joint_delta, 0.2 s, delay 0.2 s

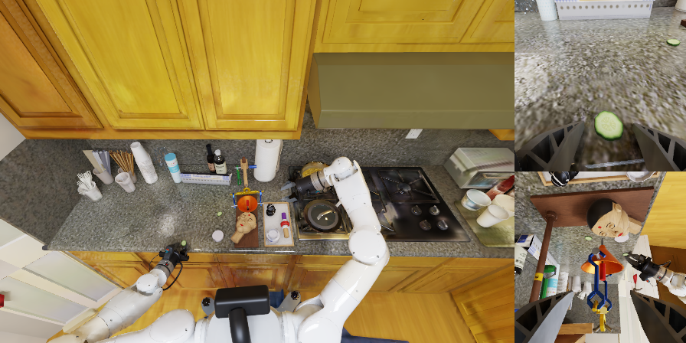R joints 37 -46 -44 -54 -96 -4 -86, 516 -182 287, 10 80 -59, -99 14 1, 52. L joints 38 14 3 -124 -79 -8 11, 430 332 9, 84 -21 -50, -24 -97 0, 44. Camera -87 -37 1111, 67 -4 -74, -6 -100 -1

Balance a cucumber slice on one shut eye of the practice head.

R500500500500500500500499 L497485497509498504507499
